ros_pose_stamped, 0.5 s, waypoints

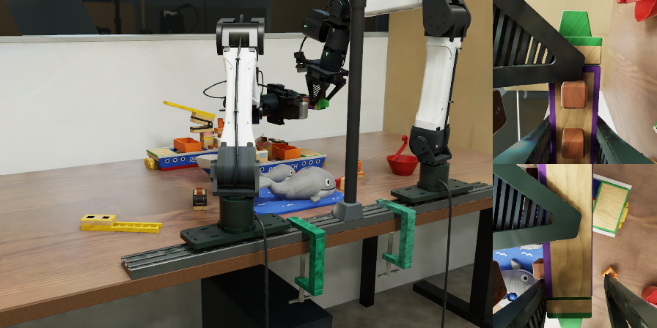R 312 -155 215, 30 8 -95, 31 -95 1, 48. L 359 -129 208, 5 -100 1, 1 -1 -100, 31. Camera -784 651 379, 86 -46 -24, -47 -88 0
right_pose: {position: {x: 0.3120, y: -0.1552, z: 0.2151}, orientation: {x: -0.975, y: -0.155, z: -0.156, w: 0.017}}
right_gripper: {position: 0.0476}
left_pose: {position: {x: 0.3590, y: -0.1289, z: 0.2083}, orientation: {x: -0.015, y: 0.702, z: -0.712, w: 0.022}}
left_gripper: {position: 0.0314}

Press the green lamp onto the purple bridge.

right_pose: {position: {x: 0.3036, y: -0.1563, z: 0.2236}, orientation: {x: -0.976, y: -0.164, z: -0.145, w: 0.020}}
right_gripper: {position: 0.0479}
left_pose: {position: {x: 0.3605, y: -0.1299, z: 0.2082}, orientation: {x: -0.022, y: 0.701, z: -0.712, w: 0.028}}
left_gripper: {position: 0.0194}
